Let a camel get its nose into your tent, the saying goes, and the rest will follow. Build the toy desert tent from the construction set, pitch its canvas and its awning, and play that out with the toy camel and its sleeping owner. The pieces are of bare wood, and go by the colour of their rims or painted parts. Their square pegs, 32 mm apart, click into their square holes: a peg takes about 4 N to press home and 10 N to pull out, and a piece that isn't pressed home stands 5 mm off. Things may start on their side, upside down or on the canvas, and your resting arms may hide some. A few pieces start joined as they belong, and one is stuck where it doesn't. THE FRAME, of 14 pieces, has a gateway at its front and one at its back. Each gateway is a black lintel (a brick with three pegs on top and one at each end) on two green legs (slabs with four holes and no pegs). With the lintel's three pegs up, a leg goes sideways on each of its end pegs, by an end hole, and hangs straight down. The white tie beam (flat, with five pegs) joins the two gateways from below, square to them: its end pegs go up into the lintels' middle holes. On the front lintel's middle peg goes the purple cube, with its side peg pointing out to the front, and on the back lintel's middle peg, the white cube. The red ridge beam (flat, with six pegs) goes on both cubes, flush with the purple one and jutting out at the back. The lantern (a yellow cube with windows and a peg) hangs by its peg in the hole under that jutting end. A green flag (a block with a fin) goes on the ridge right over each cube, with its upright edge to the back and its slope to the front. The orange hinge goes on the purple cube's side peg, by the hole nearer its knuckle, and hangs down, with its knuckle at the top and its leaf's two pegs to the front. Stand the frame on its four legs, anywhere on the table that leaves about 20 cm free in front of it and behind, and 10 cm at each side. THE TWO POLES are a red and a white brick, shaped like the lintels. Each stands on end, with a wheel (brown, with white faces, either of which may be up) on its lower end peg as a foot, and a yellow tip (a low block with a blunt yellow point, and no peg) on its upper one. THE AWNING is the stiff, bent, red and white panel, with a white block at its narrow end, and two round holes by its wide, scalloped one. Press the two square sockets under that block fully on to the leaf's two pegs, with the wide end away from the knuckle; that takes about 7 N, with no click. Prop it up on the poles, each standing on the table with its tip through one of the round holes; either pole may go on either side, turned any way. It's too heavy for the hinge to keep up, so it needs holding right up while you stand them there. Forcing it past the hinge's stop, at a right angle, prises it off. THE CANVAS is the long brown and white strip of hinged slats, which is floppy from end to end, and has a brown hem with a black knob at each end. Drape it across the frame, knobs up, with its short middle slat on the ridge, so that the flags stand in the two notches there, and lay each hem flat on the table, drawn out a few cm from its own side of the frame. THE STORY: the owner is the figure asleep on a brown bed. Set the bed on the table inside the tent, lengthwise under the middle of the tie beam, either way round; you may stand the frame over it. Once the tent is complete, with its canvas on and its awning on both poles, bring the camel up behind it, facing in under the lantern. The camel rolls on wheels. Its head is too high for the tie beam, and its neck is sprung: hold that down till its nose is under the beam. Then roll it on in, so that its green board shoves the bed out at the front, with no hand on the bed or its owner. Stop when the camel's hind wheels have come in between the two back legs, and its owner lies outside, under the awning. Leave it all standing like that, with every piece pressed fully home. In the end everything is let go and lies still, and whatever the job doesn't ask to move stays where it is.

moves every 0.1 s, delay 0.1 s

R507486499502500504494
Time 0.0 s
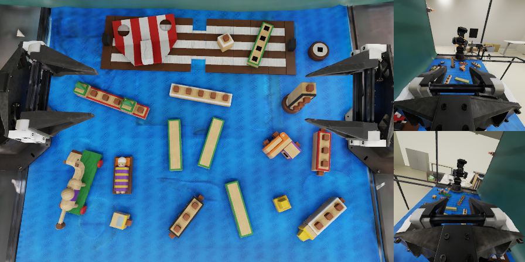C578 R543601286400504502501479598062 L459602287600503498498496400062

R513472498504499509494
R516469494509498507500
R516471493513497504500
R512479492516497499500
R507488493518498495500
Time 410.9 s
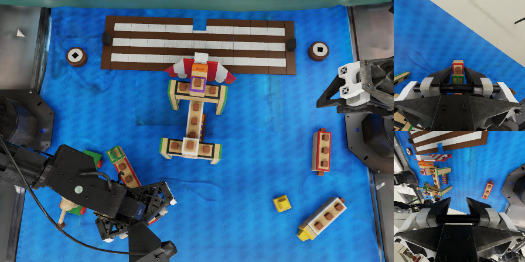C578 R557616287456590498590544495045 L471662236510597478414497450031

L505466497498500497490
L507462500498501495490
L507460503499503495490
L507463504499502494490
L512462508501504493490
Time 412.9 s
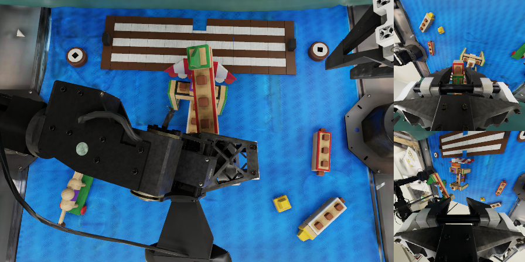C578 R541576288450587503587550500045 L506608264522597511403523501031

R483478500503500495500 L518498518508502503490
R479477500504501494500 L520505519509503505490
R474479500504501492500 L516518516508503506490
R473482500504502490500 L511529512505501505490
R474489500503503489500 L507529507503500504490
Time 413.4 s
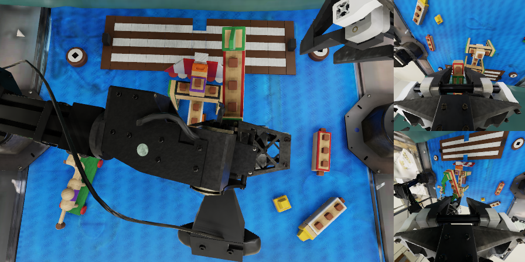C578 R530569289462592509592538501045 L513612270517596521402516507031

R474495500503504489500 L504529503502500505490
R476505500503504487500 L501520502501500504490
R477511500503504486500 L499510502
R481520500503504485500 L499504503
R486525499503504484500 L499503503
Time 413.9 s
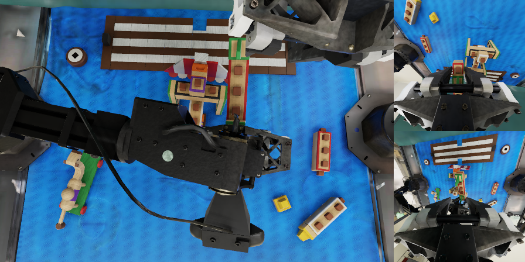C578 R517575290485598515599516495045 L514618271514596523401513507031

R493516499502503490500 L499504503
R499518499501502489500 L499503503
R502520499501501488500 L499503503
R502520499501501489500 L499502503
R504516500501501492500 L499502503
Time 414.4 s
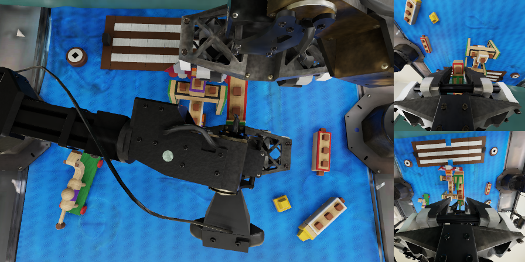C578 R513587290505598517600496493045 L515619271514596522401513507031

R506514500501501494500 L499503503
R507512501501500495500 L499502503
R506508501501500496500 L498502502
R506504500 L499503502
R504503500 L499501502
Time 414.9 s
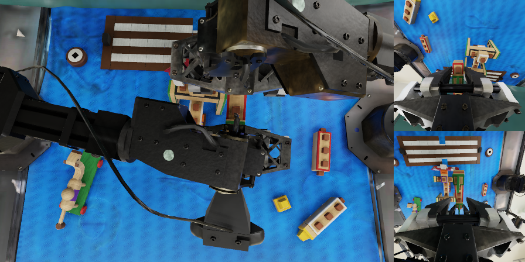C578 R513595290514597518599487493045 L514619271514596523401512507031

R503502500501501499500 L499501501
R504501500 L499501502
R504501500501501499500 L499501501
R504500500 L499501502
R504497500 L499502501
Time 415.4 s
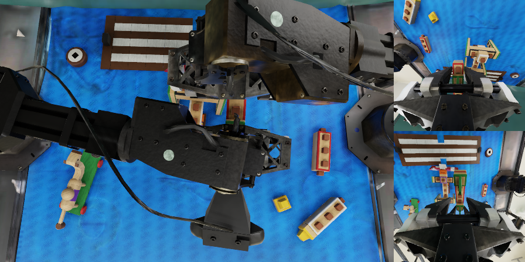C578 R513598290517597518599484493045 L514619271514596523401512507031

R505495499 L499501502
R505494499 L499501502
R505494499 L499501502
R505493499 L499501502
R505493499 L499501502
R505493499 L499501502
R505493499 L499502501
R505493499
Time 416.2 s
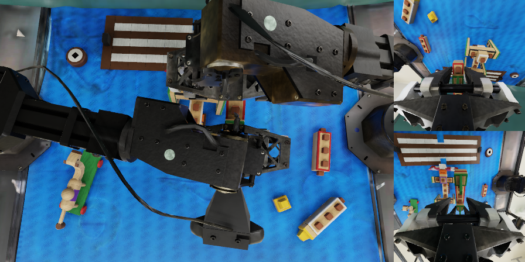C578 R512599290517597518598484493045 L514620271513597523401512507031

R505493499
R506492500
R505493499
R505492499
R505492499
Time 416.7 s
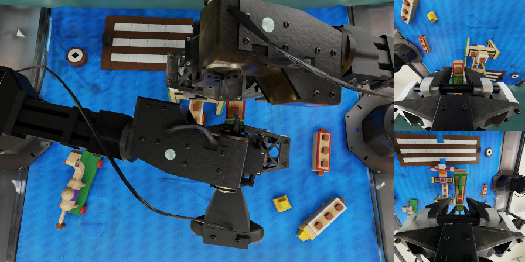C578 R513599290518597518598483492045 L514620271513597523401511507031

R505491499
R505491499
R505491499
R504491499
R504491499
R504491499 L500498500
R504491499
R507497500500501503500 L500498500
R510505501500501504500 L500498500
R508511502499500503500
R506513502
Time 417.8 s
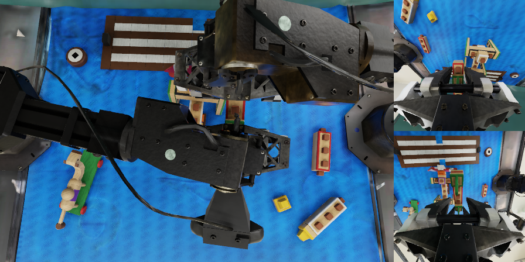C578 R515600291515597519599487491045 L514620271513597523401511507031

R503512503
R502510503
R502506503
R502505503
R503506504
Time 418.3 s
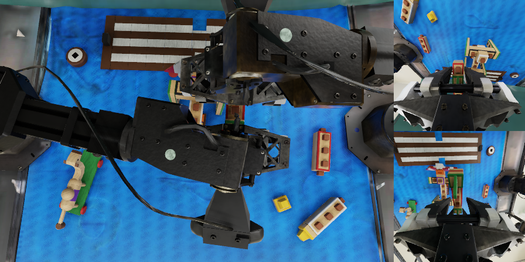C578 R516604291515597518599487493045 L514620271513597523401511507031

R503507505
R502507505
R502504505
R502502504
R501500503
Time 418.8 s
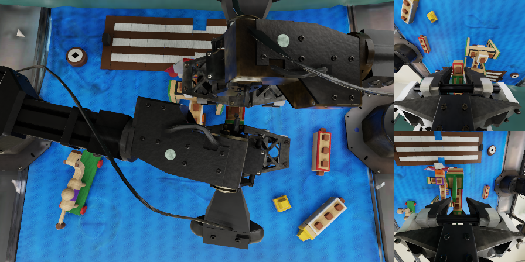C578 R516607291515597518599487493045 L514620271513597523401511507031

R501499504
R501499503
R501500504
R501500503
R501500503
R501500504
R501499504
R501500504
R501500503
R501500503
R501500503
R501500502
R501499503
R499502502
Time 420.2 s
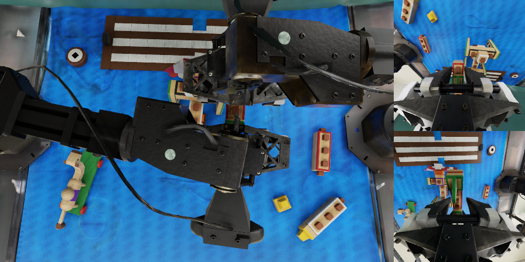C578 R516607291514597518599487492045 L514620271513597523401512507031

R497505502
R496506502
R497506502
R498506502
R499506502
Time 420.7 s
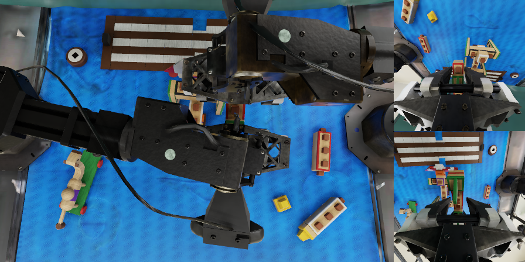C578 R516607292513597518599488492045 L514620271513597523401512507031

R499505501
R499505501
R499505501
R499505501
R499505501
R499505501
R499505501
R499505501
R499505501
R499505501
R499505501
R499505501
R499505501
R499505501
R499505501
R499505501
R499505501
R499505501
R499505501
R499504501
R499503501
R500502500
R499502500
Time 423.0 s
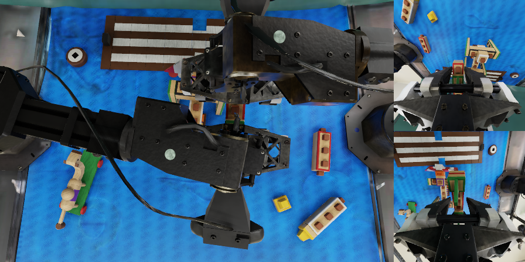C578 R516608292514597518599487492045 L514620271513597523401512507031

hold
R499502500
R500502500500500499460
R500501500500500500460
R500501500500500500468
R500501500500500500470
R500501500500500499470
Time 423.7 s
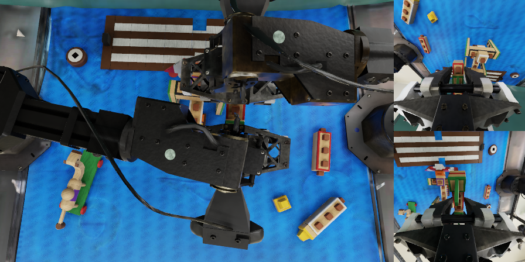C578 R516608292514597518599487492031 L514620271513597523401512507031

R500501500500500499470
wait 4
L500500500500500500530
L500499500500500500530
L500500500500500500524
L500500500500500500506
R499498501
R499498501
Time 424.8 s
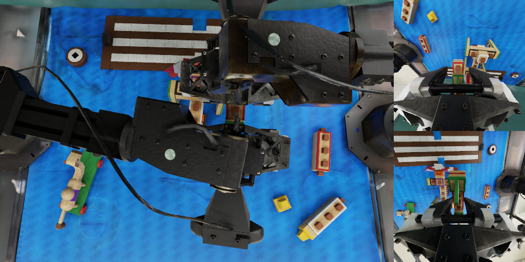C578 R516609292515597518599486492031 L514620271513596523401512507060

R499498501
R499498500 L499491498
L499482496
L497474494
L497475492
R502499513501504501490 L498489492
R505499525500507500490 L500502494
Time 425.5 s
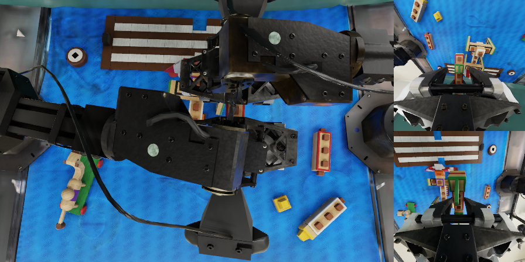C578 R515609292515597518599486491031 L513607270515596522401514506060

R508499537500510500490 L502509497
R510499543500512500490 L503510498
R509500533500509500490 L503511498
R510499529500509500490 L502511498
R510499530500509500490 L502511498
